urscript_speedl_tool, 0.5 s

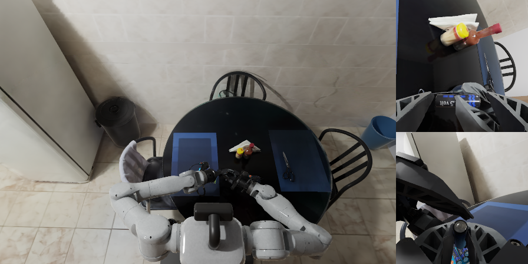R 152 1198 534, -83 2 56, 54 28 79, 13. L 146 1195 535, 75 51 43, 60 -79 -13, 63. Camera 1331, 0 83 56, 100 0 0

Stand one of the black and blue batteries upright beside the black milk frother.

speedl(in_tool([-0.037, 0.031, -0.094, -0.15, -0.48, -0.21]), a=5) # right
rq_move(228) # right
speedl(in_tool([0.001, -0.090, -0.045, 0.46, 0.01, 0.32]), a=5) # left
rq_move(52) # left
